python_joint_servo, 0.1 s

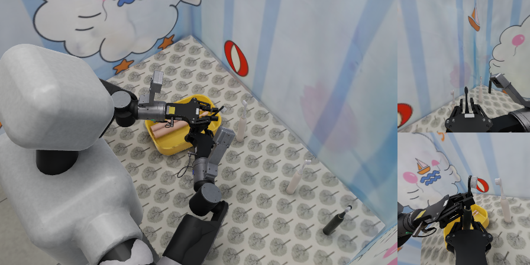R joints -10 11 -23 -112 30 29 18, 387 82 159, 55 81 -18, 67 -56 -49, 24. L joints -12 62 55 -124 -43 -12 15, 413 57 229, 77 -64 -4, -64 -77 0, 23. Camera 12 -403 1118, 32 42 -85, 80 -60 0
right.servo_j([-0.174, 0.200, -0.406, -1.957, 0.527, 0.504, 0.309])
right.gripper.move(0.024)
left.servo_j([-0.205, 1.075, 0.963, -2.159, -0.757, -0.203, 0.270])
left.gripper.move(0.023)

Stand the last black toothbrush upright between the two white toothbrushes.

right.gripper.move(0.000)
left.servo_j([-0.169, 1.140, 0.960, -2.191, -0.760, -0.248, 0.279])
left.gripper.move(0.024)
